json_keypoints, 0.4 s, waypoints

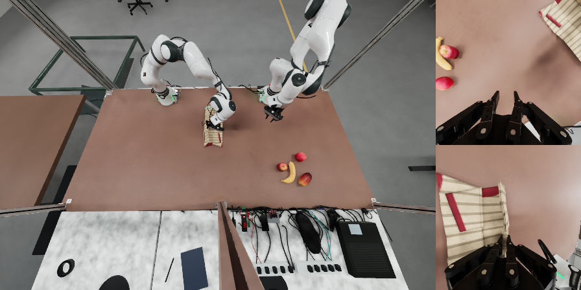R 354 -87 81, -1 -51 -86, -1 -86 51, 12. L 374 384 243, 0 0 -100, -70 -72 0, 39. Camera 877 -12 1040, -35 1 -94, 1 100 0
{"right": {"points": [356.1, -26.2, 184.4, 354.5, -73.6, 73.1, 354.2, -100.9, 89.2]}, "left": {"points": [374.5, 383.9, 362.7, 353.6, 363.3, 242.7, 394.4, 405.3, 242.7]}}

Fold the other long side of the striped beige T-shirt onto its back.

{"right": {"points": [355.2, -25.3, 183.9, 354.4, -77.3, 75.3, 354.3, -94.7, 85.4]}, "left": {"points": [375.3, 384.4, 362.6, 354.7, 363.7, 242.6, 394.9, 405.6, 242.5]}}
